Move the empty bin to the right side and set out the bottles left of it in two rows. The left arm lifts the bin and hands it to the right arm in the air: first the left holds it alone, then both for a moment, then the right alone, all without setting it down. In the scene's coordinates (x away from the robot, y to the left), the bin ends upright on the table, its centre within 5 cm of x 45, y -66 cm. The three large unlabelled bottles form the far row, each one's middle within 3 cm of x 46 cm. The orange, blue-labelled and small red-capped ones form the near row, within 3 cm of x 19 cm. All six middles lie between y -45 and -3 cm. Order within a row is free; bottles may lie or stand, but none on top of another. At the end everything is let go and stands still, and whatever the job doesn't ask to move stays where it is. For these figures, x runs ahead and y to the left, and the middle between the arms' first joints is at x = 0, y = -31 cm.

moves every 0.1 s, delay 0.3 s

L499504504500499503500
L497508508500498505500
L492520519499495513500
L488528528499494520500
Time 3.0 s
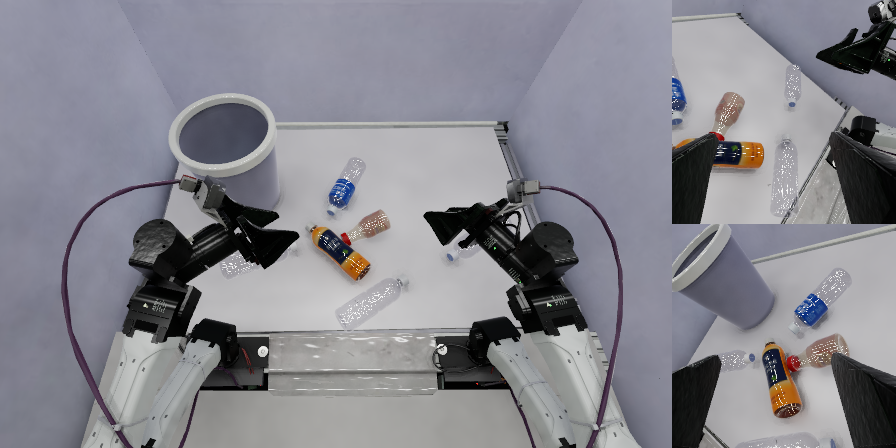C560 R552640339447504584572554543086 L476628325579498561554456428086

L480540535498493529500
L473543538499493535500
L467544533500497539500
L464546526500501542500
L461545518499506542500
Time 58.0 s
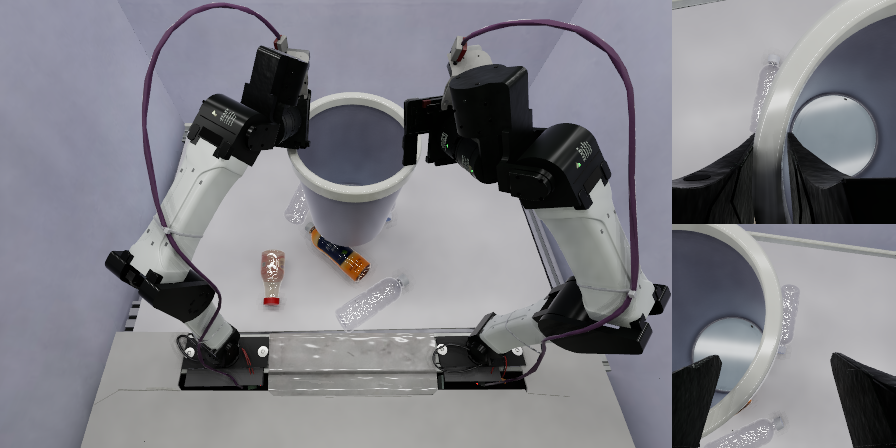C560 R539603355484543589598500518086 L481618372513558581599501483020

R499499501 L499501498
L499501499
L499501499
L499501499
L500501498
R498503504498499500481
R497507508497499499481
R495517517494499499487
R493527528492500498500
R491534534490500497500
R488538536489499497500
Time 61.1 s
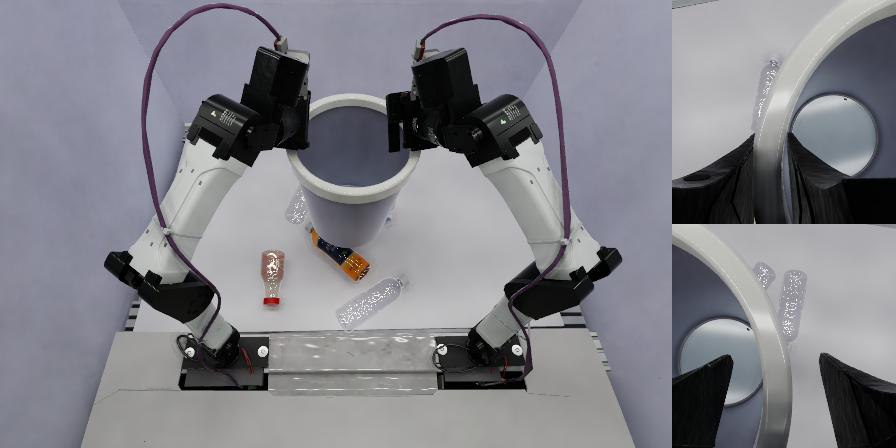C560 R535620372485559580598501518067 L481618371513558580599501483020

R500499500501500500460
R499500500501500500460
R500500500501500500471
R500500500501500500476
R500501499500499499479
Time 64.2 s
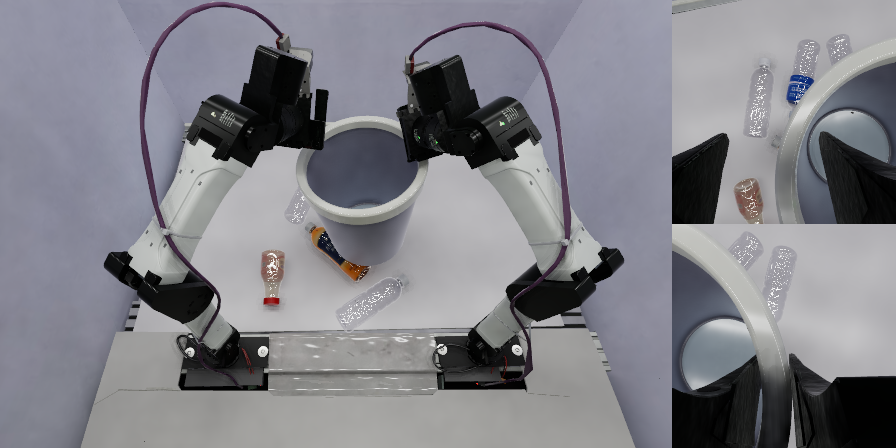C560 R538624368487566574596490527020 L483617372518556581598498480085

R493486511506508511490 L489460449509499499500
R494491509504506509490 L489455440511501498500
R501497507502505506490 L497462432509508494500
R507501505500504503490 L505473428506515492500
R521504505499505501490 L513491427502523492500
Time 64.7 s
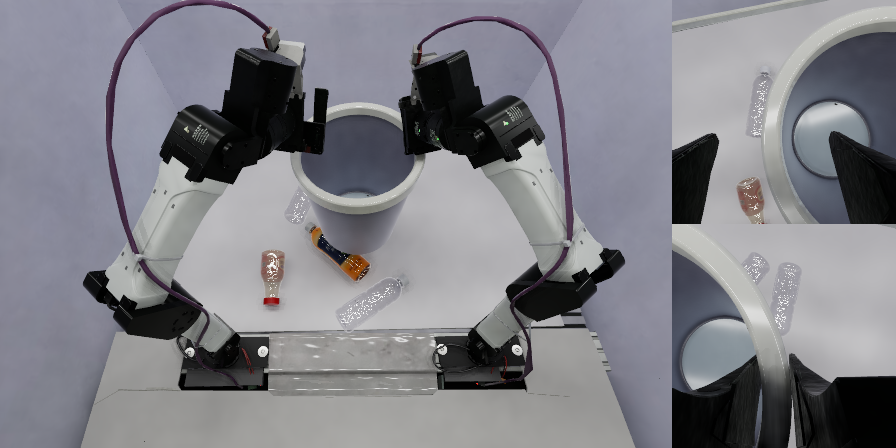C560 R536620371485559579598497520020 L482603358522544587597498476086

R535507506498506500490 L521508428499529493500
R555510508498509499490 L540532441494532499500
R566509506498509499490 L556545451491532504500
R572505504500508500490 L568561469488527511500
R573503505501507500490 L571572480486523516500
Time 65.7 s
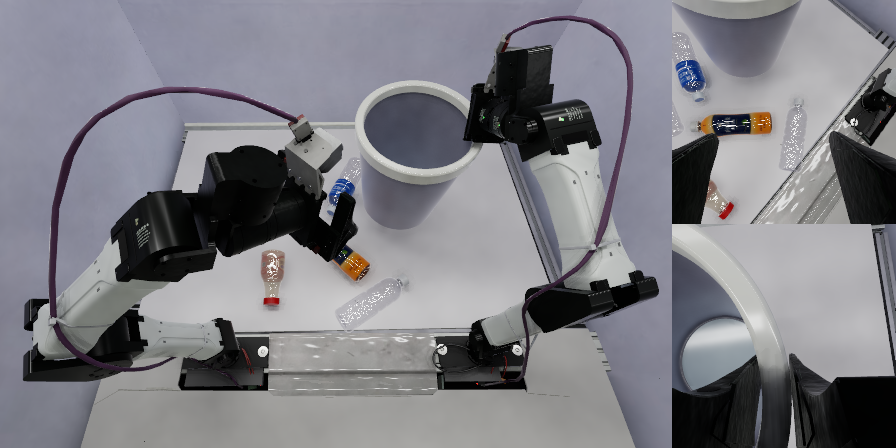C560 R577621379509557581599500488020 L505614318569549554566490425086

R564517511498504500490 L534594492486507525500
R561525515497503501490 L527598491486506526500
R561534518496503501490 L520600490487506527500
R552544517495501502490 L513597489487505527500
R544548515495500502490 L507595488488504527500
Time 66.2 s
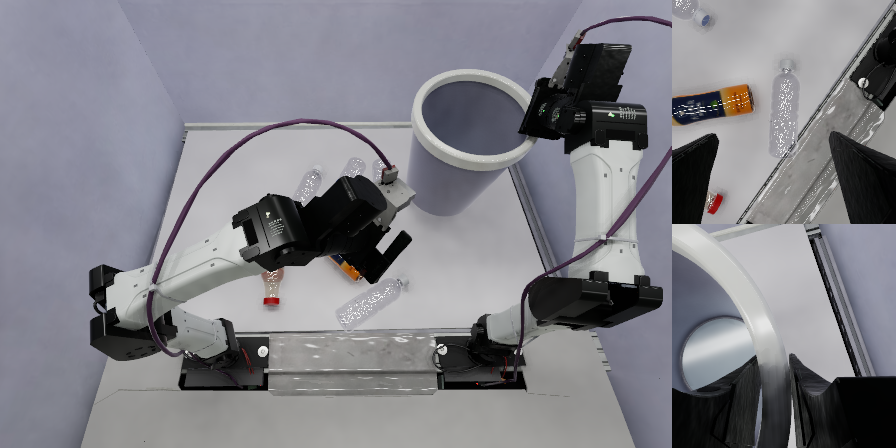C560 R607622382524555580596501471020 L521643316558572537559494420086

R527549511496497502490 L500583488489503524500
R514549510497496502490 L494573487491502522500
R502544508498494502490 L490555488493502517500
R496538505499493502490 L490542490495501514500
R495525503501493501490 L489532491496501511500
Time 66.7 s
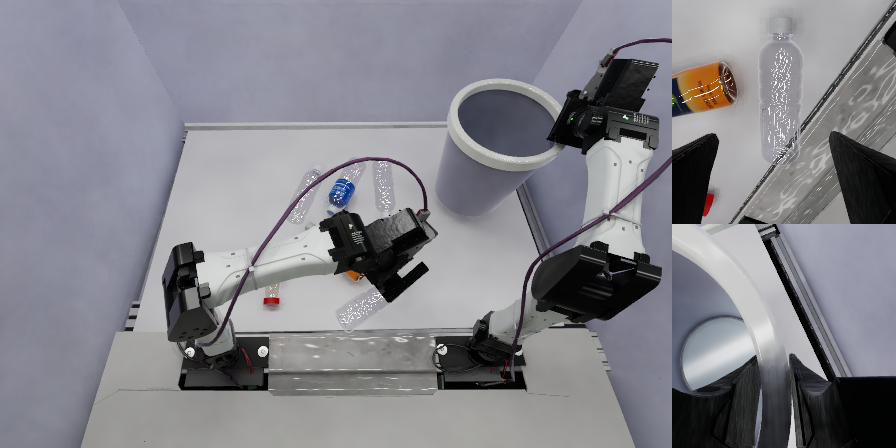C560 R627636386532558575592500461020 L526672313539589524556498417086

R495515501502494501490 L489526493497500510500
R494506499502494500490 L488524493497500509500
R494500497502494500490 L488523493497500510500
R493499496501494501490 L487523493497500510500
R492500494500494501490 L487523493497500510500
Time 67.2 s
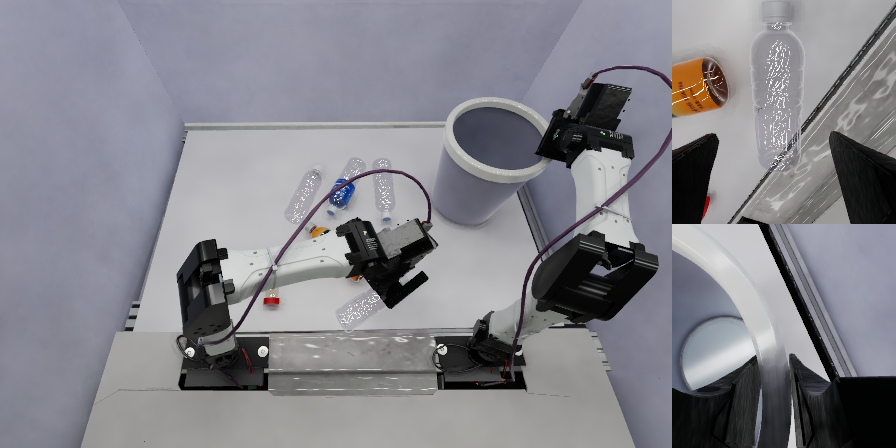C560 R628647388531559574592500462020 L527677312536591522555499416086

R492501493499495501490 L487521494497500509500
R492501493499495501490 L489514495498500507500
R493502493499495501490 L492506497499499504500
R495502495499496501490 L495500499
R497504496 L497499499
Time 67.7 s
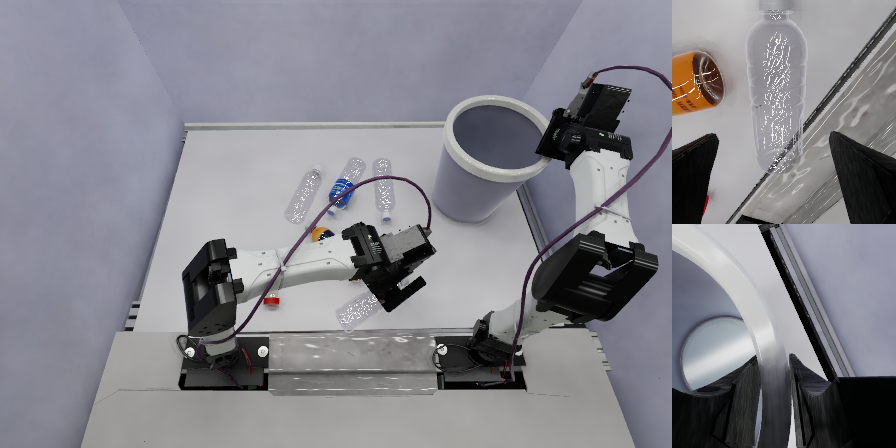C560 R627647388530558576593500464020 L525682311530593520554500416086

R499505498
R500505498
R500503499
R501502499
R500502499
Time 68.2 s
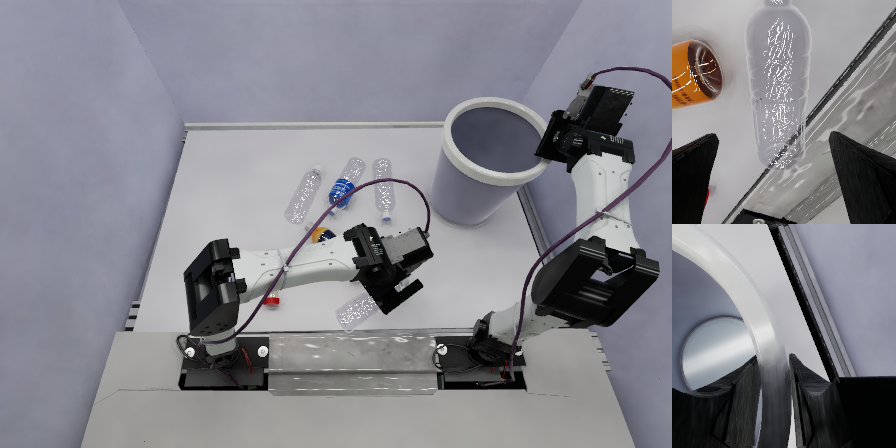C560 R626647387526558577595500467020 L524683310528594519554501416086

R500502499
R500502499
hold
hold
hold
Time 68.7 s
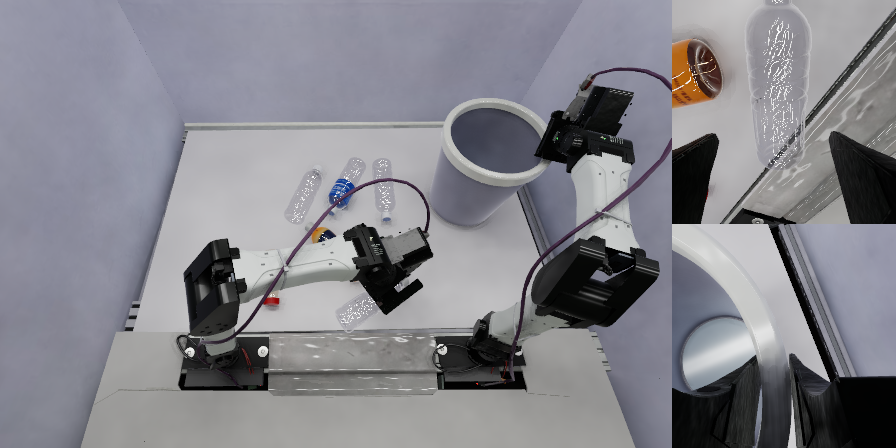C560 R626647387526558577595501467020 L524683310528594519555501416086

hold
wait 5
R501500501500501500540 L507502502501500497500
R501500501500501500540 L512506504502500495500
R501500500500501500540 L514518503502501495500
R501501499498500499530 L515528503502501495500
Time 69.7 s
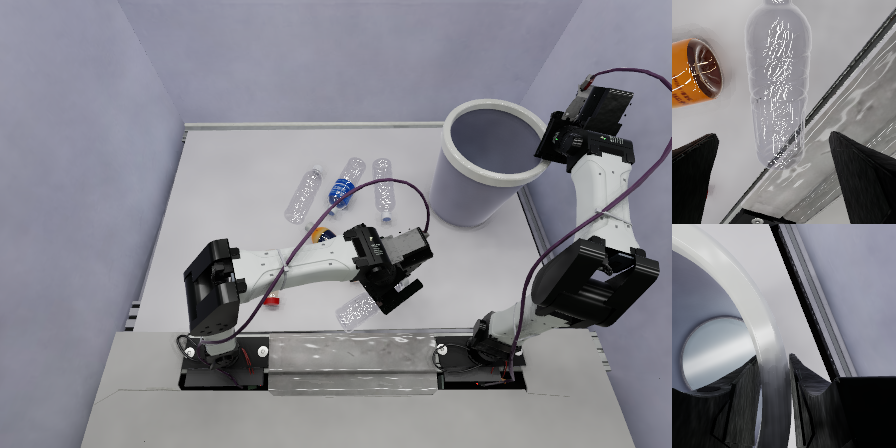C560 R626647387526559577594501467023 L524683310528594519555501416086

R500498494498499499526 L511537502501501497500
R498495490497499499517 L509543501
R494484479 L507543501500500499500
R491474468497499499500 L505542501500500501500
R485462455497499499500 L506532501
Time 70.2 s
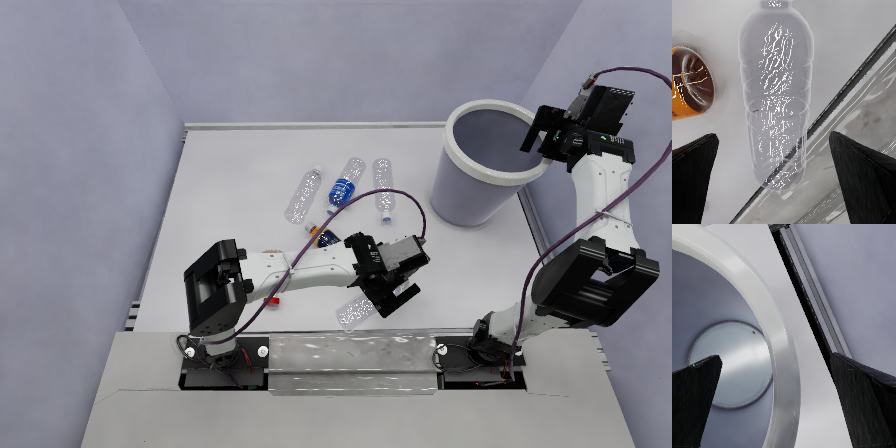C560 R626645388527557578594503466086 L524692310530594519554500416086

R481455446496499499500 L506524501500501500500
R468462443496495499500 L507516501
R457473443495492499500 L507512502
R445500445491487500500 L506511501
R437517449489483500500 L504511501
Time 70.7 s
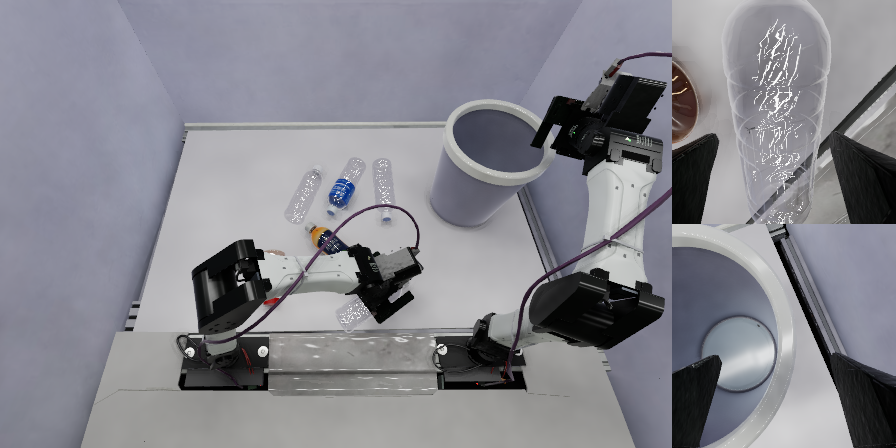C560 R620625375528550582594502466086 L523701310528594519554500416086

R440545457483481501500 L503511500
R446568462476482502500 L503511500
R458581470471484501500 L502509500
R465585475469485501500 L501505500
R475576478472488500500
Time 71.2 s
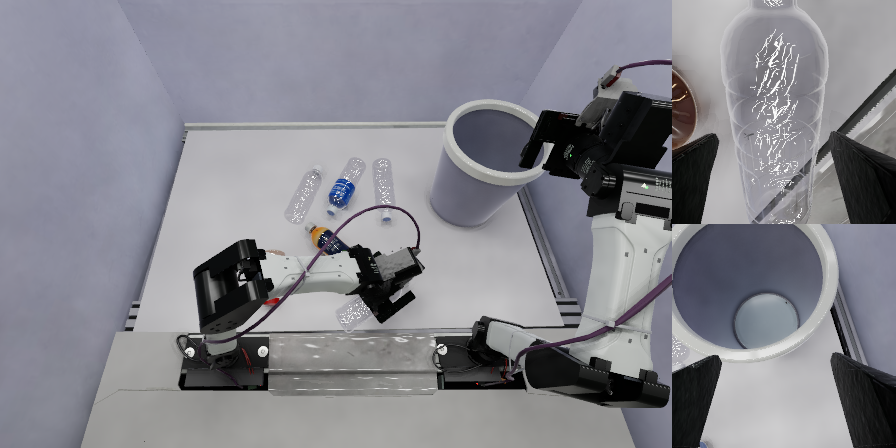C560 R596624355511552584599502486086 L524703310529594519554500416086

R481565478475490499500
R488548481481493498500
R492537484484494498500
R496528487488496497500
R499523490489497497500
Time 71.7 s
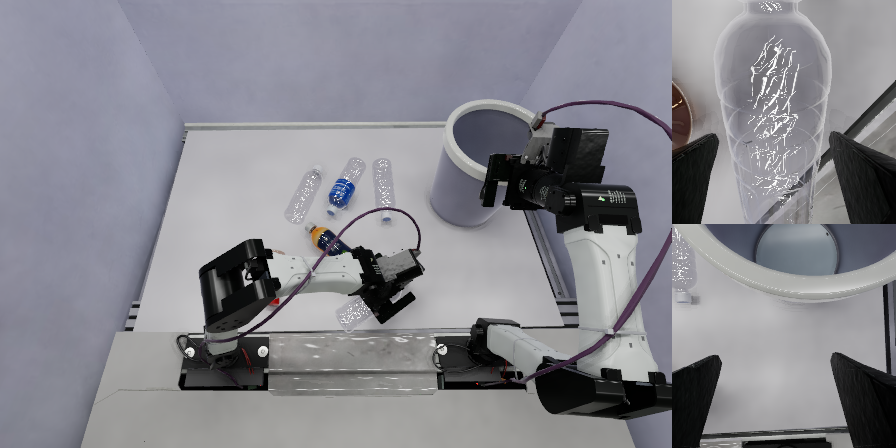C560 R586643349500570571600503498086 L525704310528594519554500416086

R499521490490497497500
R501520491490498497500
R501520491491498497500
R501520491491498497500
R501518492491498497500
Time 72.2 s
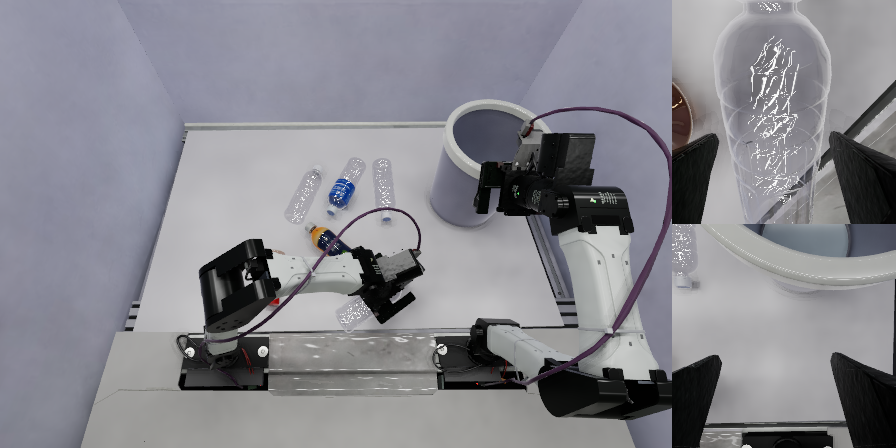C560 R585645348498572570600503499086 L525704310528594519554501416086

R502512495494499498500
R502507498496499499500
R501504501
R501502501
hold
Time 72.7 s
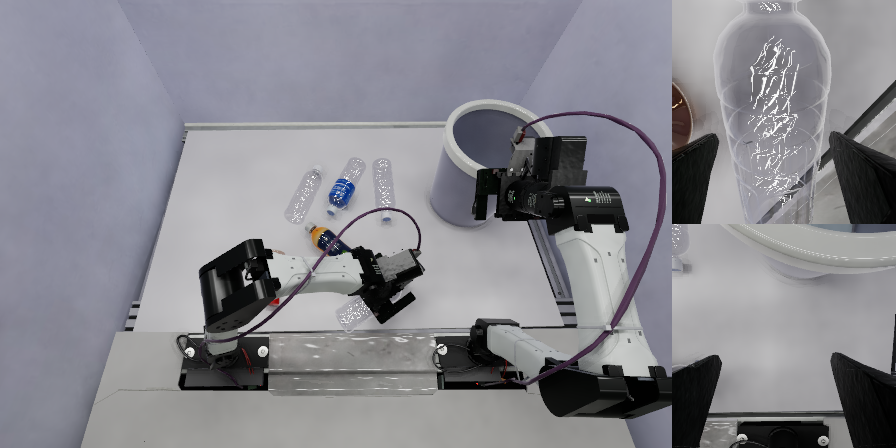C560 R585649346499577564600501501086 L525704310528594519554501416086

hold
hold
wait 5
L500499500500499500460
L500499500500499500460
L500499500500500500460
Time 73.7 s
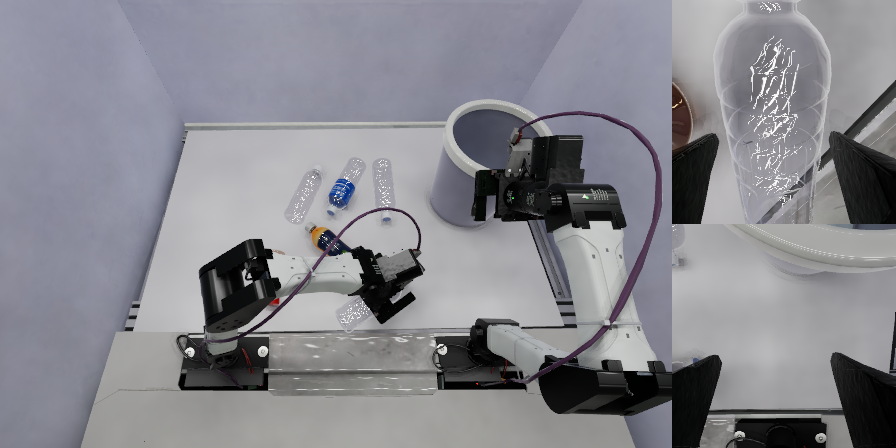C560 R585650346499578563600500502086 L525704310528594519554501416086

L500499500500500500460
L500492500500500500460
L500485500500499500460
L499464501
L499443503
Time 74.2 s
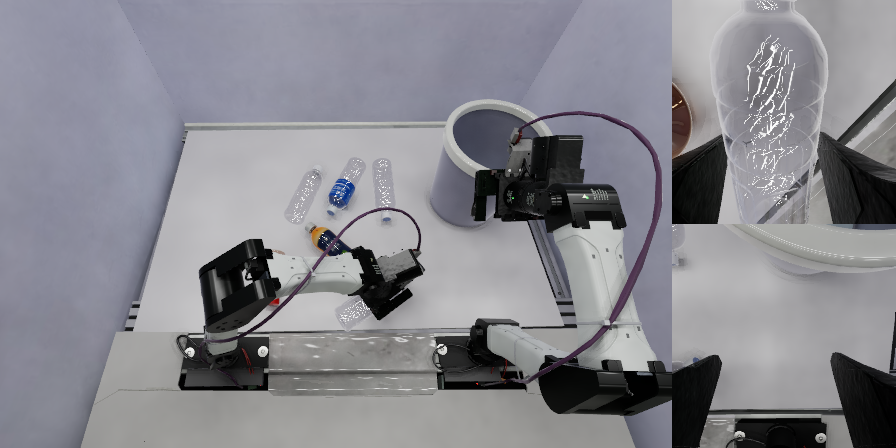C560 R585650346499578563600500502086 L525704310528594519554501416065

L490429519501494498490
L477426533501489497490
L456442547500483499490
L443459558500480501490
L439474560499479502490
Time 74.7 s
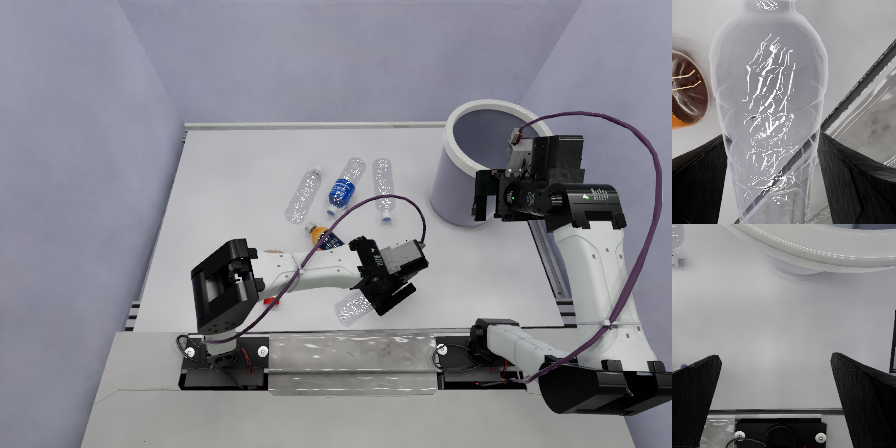C560 R585650346499578563600500502086 L523688312529594520556500417065

L442481559500480501490
L444486559500481500490
L445488560501481499490
L446489561501481499490
L447489562502482498490
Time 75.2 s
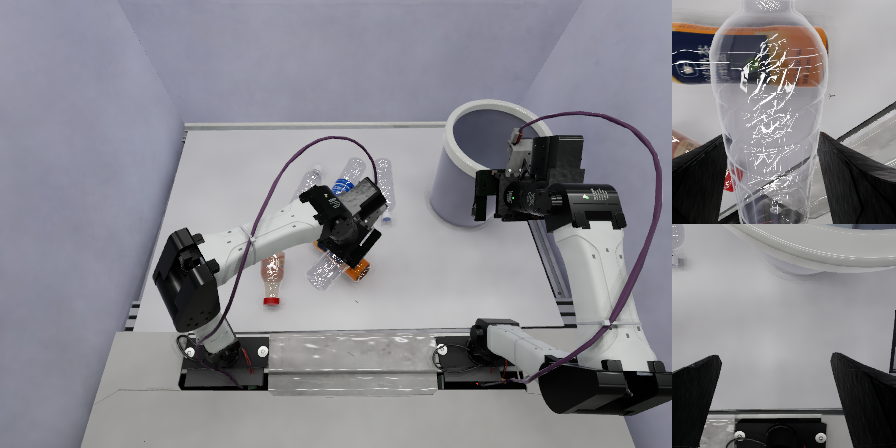C560 R585650346499578563600500502086 L500679336519595526579501438065

L449489565502482498490
L449495565501482499490
L448502565500482500490
L447505563500481500490
L446509563500481500490
